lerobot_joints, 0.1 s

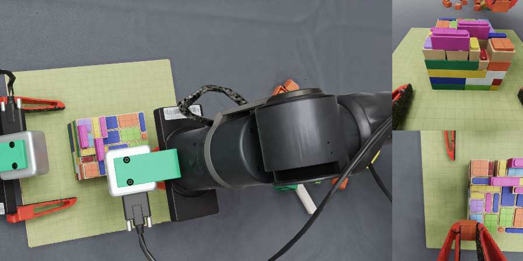R joints 21 159 -61 -20 -81 1, 333 -31 75, -3 21 -98, 99 13 0, 14. L joints 4 139 -81 -53 17 100, 356 58 9, 10 -93 -34, -99 -11 0, 98. Camera 303 190 704, 10 -39 -91, -5 -92 39
{"right_j1.pos": 21.3, "right_j2.pos": 158.9, "right_j3.pos": -61.1, "right_j4.pos": -20.2, "right_j5.pos": -80.7, "right_j6.pos": 1.1, "right_grip.pos": 15, "left_j1.pos": 3.6, "left_j2.pos": 139.2, "left_j3.pos": -81.1, "left_j4.pos": -52.7, "left_j5.pos": 17.0, "left_j6.pos": 100.0, "left_grip.pos": 100}

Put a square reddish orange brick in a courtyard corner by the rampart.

{"right_j1.pos": 20.6, "right_j2.pos": 161.6, "right_j3.pos": -63.5, "right_j4.pos": -20.9, "right_j5.pos": -80.7, "right_j6.pos": 1.3, "right_grip.pos": 0, "left_j1.pos": 4.2, "left_j2.pos": 139.2, "left_j3.pos": -81.4, "left_j4.pos": -51.6, "left_j5.pos": 16.6, "left_j6.pos": 99.4, "left_grip.pos": 100}
